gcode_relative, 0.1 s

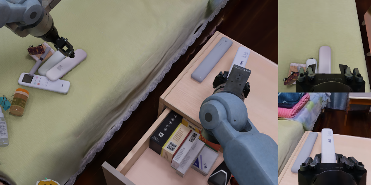R 662 -215 119, 78 -10 -62, -15 -99 -3, 37. L 630 296 82, 29 -8 -95, -41 -91 -5, 62. Camera 68 -113 958, 48 15 -87, 29 -96 0

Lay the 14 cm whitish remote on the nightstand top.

T1 G91 G1 X3.5 Y-13.1 Z-3.1 A-0.2 B0.8 C-1.7 S0.0
T2 G91 G1 X0.6 Y-0.3 Z0.2 A0.0 B0.0 C-0.5 S62.5
